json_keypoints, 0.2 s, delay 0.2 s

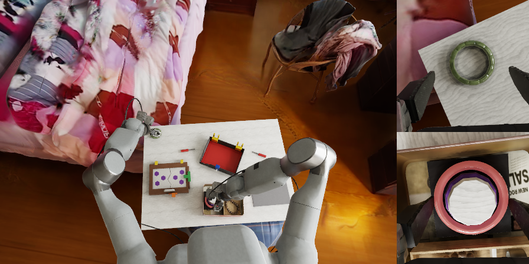R 312 -37 54, 5 26 -97, 98 -17 0, 83. L 707 274 81, 35 -14 -93, -36 -93 1, 81. Camera 49 49 1391, 44 -2 -90, -6 -100 -1
{"right": {"points": [305.9, -67.3, 169.7, 260.8, -27.7, 53.7, 362.7, -45.7, 54.0]}, "left": {"points": [664.5, 290.6, 192.2, 688.6, 226.5, 81.4, 724.7, 321.0, 80.7]}}

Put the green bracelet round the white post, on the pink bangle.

{"right": {"points": [305.0, -69.4, 182.8, 253.5, -28.8, 66.6, 368.1, -48.9, 67.1]}, "left": {"points": [664.5, 290.7, 192.1, 688.4, 226.4, 81.3, 724.8, 321.3, 80.7]}}
